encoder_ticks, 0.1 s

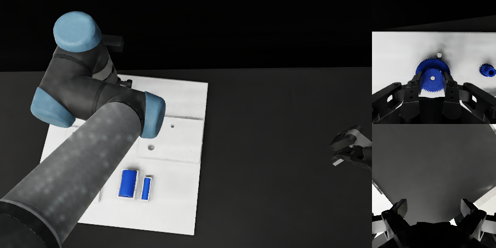R joints -203 -116 115 -90 -91 17, 337 -254 309, 1 -2 -100, -65 -76 1, 85. L joints -198 -62 105 -135 -89 -10, 612 202 37, 5 0 -100, -12 -99 -1, 31. Camera 224 19 848, 36 -1 -93, -2 -100 0
-266,729,3356,1022,1013,2246,85,-200,1338,3239,517,1033,1929,31

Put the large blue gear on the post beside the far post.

-266,729,3356,1022,1013,2246,85,-200,1338,3239,517,1033,1929,44
